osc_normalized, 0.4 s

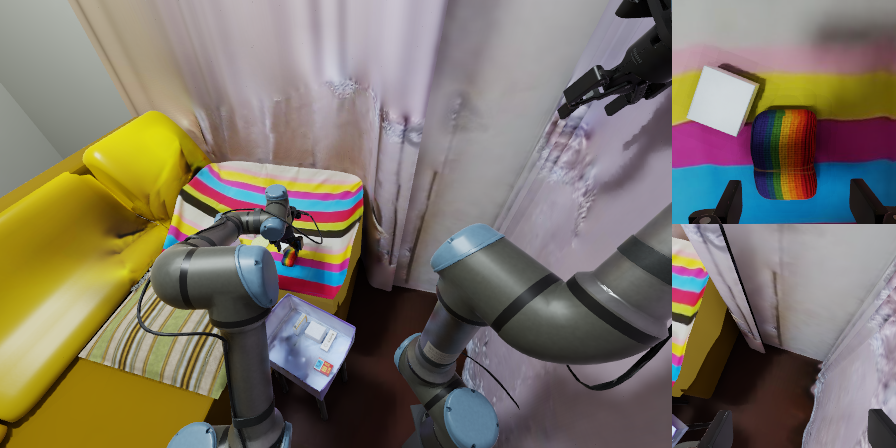R 365 -525 729, 48 -1 -87, -2 -100 0, 88. L 657 132 70, 0 0 -100, -37 -93 0, 73. Camera -111 -17 977, 70 -5 -71, -10 -99 -3

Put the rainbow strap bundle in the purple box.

[0.000, 0.000, 0.000, 0.000, 0.000, 0.000, -1.00, 0.032, 0.011, -0.054, -0.001, 0.002, 0.000, -0.67]
